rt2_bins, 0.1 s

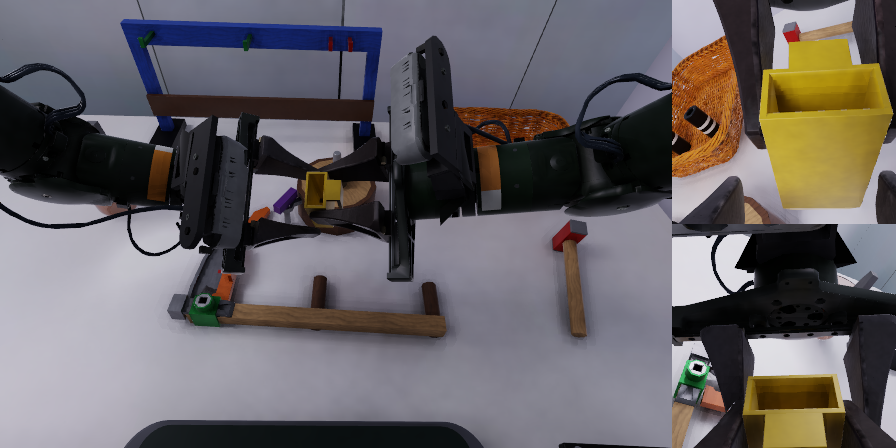R 233 -18 190, 19 92 -34, 91 -3 42, 36. L 255 3 157, 15 -92 -36, -90 2 -44, 58. Camera -19 -18 439, 65 -3 -76, 0 -100 3

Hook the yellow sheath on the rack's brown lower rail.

0 128 128 128 128 128 128 255 128 127 128 128 128 128 106
